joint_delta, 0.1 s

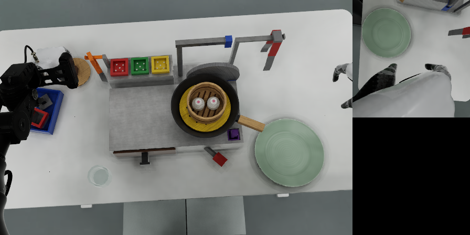R joints 106 -82 -21 105 -81 25 0, 393 -345 215, 6 19 -98, 98 16 9, 50, tips -1 116 195, 2 182 210, -15 120 159, -37 126 154, -58 132 150. L joints -62 24 -12 -31 82 -13 -1, 579 299 22, 8 -33 -94, 99 8 5, 21, tips 6 107 200, 7 164 213, 18 115 159, 40 119 155, 62 123 151. Camera 150 -4 866, 30 1 -95, -5 -100 -3

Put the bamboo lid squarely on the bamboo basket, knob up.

R500500500500500500500506t500500500i500500500l500500500 L497507499489499497506479i500500500
